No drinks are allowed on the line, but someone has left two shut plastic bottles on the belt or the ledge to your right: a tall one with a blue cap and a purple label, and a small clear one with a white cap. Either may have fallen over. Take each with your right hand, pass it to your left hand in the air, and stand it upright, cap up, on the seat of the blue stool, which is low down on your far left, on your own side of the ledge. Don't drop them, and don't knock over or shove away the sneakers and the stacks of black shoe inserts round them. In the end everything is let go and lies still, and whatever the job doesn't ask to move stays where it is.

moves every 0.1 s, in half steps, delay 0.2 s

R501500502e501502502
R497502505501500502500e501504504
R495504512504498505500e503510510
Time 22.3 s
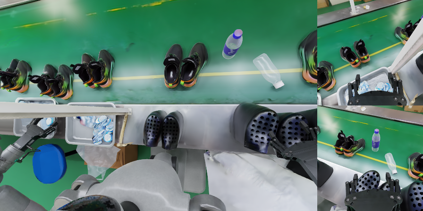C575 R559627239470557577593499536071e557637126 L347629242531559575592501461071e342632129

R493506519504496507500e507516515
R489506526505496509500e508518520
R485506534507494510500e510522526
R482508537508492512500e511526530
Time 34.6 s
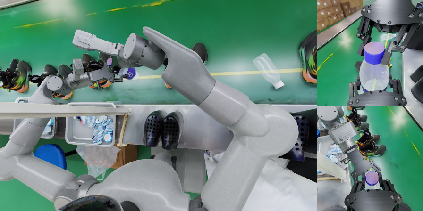C575 R421628298425564518523500597032e534605238 L424648295588536532534500406064e331608206

L502500499500500500460
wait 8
R500502500500500500539
R500502500500500500539
R501502502500502500533
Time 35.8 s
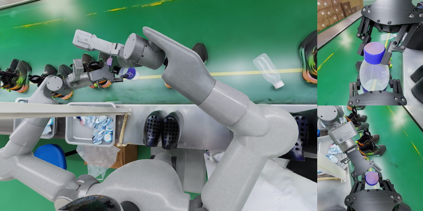C575 R421628298425564518523500597035e534605238 L424648295588536532534500406064e331608206

R503504501499502498514 L499496503
R502506499 L499496503
R500504500
hold
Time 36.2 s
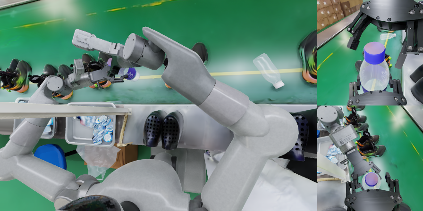C575 R421627298425564518524500597070e534605238 L424649295588536532534500406064e331608206

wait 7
R508492498
R515484495
R533460492
R546440488
R578452495498504494500 L491496499500498500490
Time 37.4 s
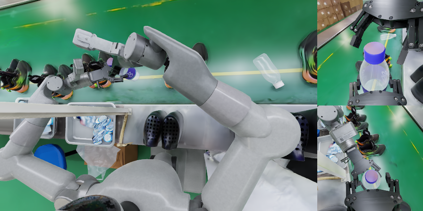C575 R423626297426564518524500597070e535604237 L424648295588536532534500406064e331608206

R602474500493508485500e544444459 L485490498500494500490
R617518512490516474500e538444459 L463478497500486500490
R624546520488520468500 L449470497500482500490
R624562520485518467500 L423456495502472499490
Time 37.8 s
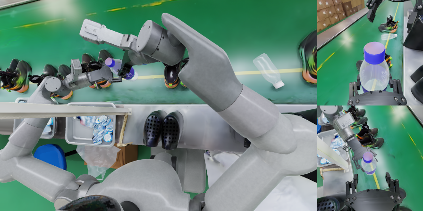C575 R440621296431571518528503596070e542596232 L422647295587536535537500407064e330608203

R624560522484518467500 L408446493502466499490
R624560520484520467500e503458476 L391438488502460499490
R623560518486520469500e499458477 L385436486503456501490
R624560516487520471500 L379436481504454499490
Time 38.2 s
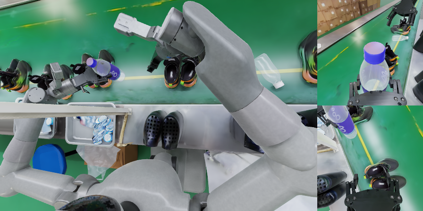C575 R465634300453587516541505591070e545589227 L406639294577536552556499417064e325612187

R624562514487520471500 L380438479504454499490
R623564510487520473500 L377446475504452499490
R622564508488520474500e494482494 L377450473504450501490
R623564506487520479500e496486495 L375458468503448501490
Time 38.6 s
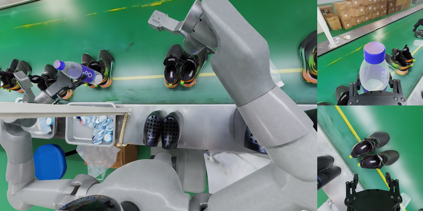C575 R491647303475596512554503584070e545584224 L381627291556536575580500440064e324623168

R625562505491520478500 L377462463502448499490
R624566501492520480500 L376472457502448499490
R623570497490520482500 L375478455503448501490
R622572496491520486500 L376486451503446501490
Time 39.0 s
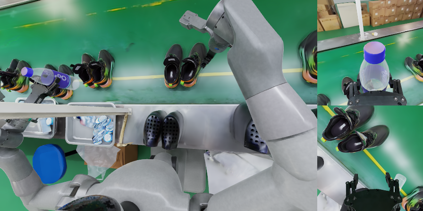C575 R516660305492599507566500575070e546584223 L355620284524536590597500474064e328633156

R621572492492520488500 L377490448503444501490e520512456
R623572491492520488500 L378500446501446502490e519500454
R620572490494520487500 L378510444499446503490
R622572489494520487500 L379514439498444501490
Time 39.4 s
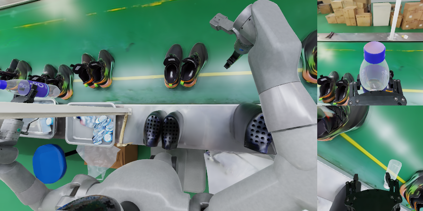C575 R538672304502600503574496567070e548588224 L332617276492534593600499509064e332638149

R622572489492520488500 L382512438498444501490
R610566489493518490500e509566514 L383512440498446501490e506486479
R595560489495516491500e506566513 L383512440501446502490e502480485
R558546492497512497500 L381518434499444503490
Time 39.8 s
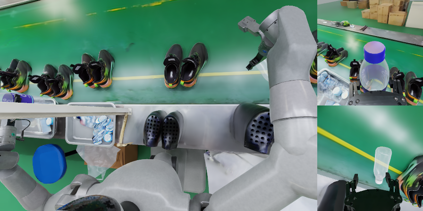C575 R566687303513599497583490555070e550598227 L303619263451535580585500552064e334639143

R540530494497506497500 L383522434498446501490
R516514497 L390528429498450501490
R505506496 L395530426496452501490
L403540417496458499490
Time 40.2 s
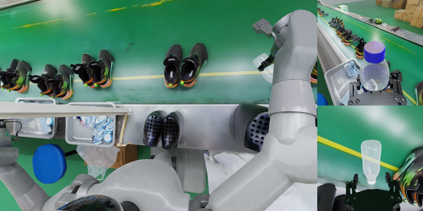C575 R578694302516598495586488550070e550607229 L278621249424534555559499581064e334636142

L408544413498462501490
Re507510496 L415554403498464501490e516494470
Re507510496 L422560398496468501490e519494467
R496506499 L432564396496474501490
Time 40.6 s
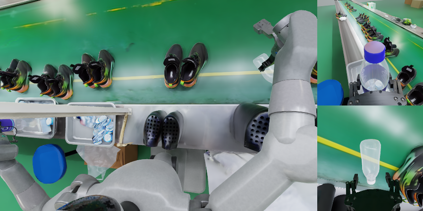C575 R578694302517598495586488549070e550607229 L261628235412535533535499594064e335636141

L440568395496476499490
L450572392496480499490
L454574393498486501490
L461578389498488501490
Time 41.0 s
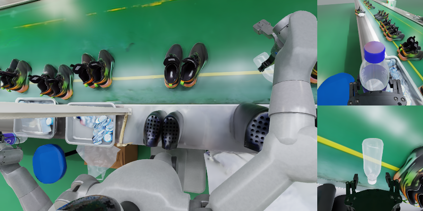C575 R578695302516599494586489549070e550608229 L246640214407535515516499599064e339636134

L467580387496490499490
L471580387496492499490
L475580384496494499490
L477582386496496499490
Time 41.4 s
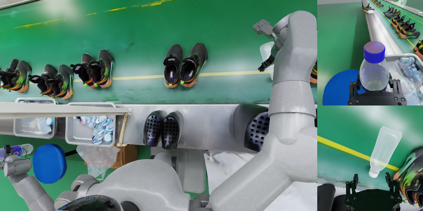C575 R578695302516598494586488550070e550608229 L237656191406534507507499600064e349639124

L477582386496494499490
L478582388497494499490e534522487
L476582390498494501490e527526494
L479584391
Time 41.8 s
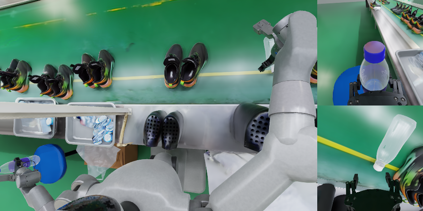C575 R578695302516598494586489550070e550608229 L231672169406535505505500600064e357641119

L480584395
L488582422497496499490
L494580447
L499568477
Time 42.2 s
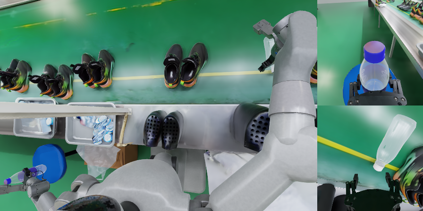C575 R578695302516598494586489550070e550608229 L227689148406534502502499600064e360646118

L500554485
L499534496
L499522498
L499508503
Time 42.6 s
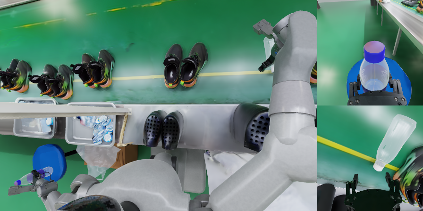C575 R578695302516598494586489550070e550608229 L226700142406534501501499600064e360650121

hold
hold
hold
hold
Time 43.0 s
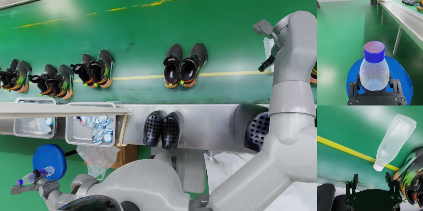C575 R578695302516598494586489550070e550608229 L226703142406535501501499600064e360651122

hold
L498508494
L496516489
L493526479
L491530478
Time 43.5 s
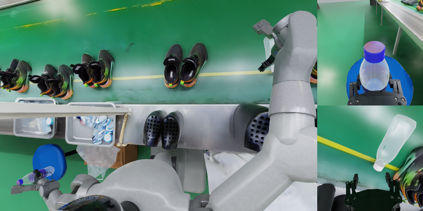C575 R578695302516598494586489550070e550608229 L226704141406534501502500600064e359652122

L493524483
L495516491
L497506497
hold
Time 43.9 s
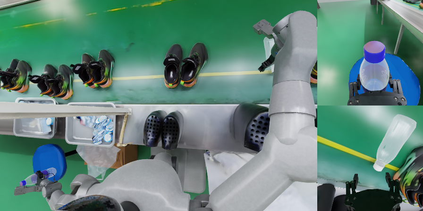C575 R578695302516598494586489550070e550608229 L225709138406534501501500600064e358653124

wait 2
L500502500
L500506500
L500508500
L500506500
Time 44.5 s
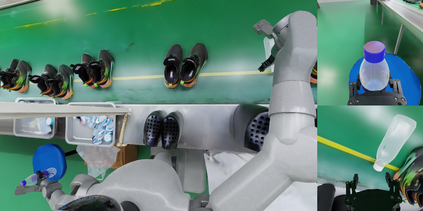C575 R578695302516598494586489550070e550608229 L224709137406534501501500600064e357654125

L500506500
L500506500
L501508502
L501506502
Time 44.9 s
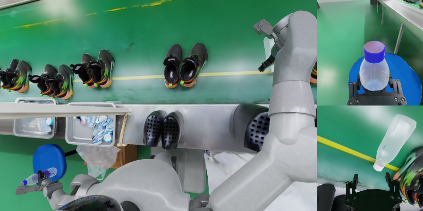C575 R578695302516598494586489550070e550608229 L224711137406534501501500600064e357654126

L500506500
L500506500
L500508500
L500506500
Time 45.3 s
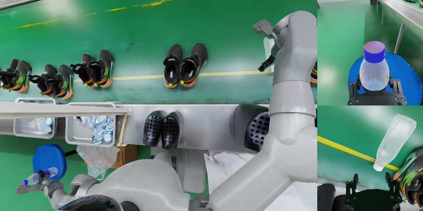C575 R578695302516598494586489550070e550608229 L224712137406534501501500600064e357655126

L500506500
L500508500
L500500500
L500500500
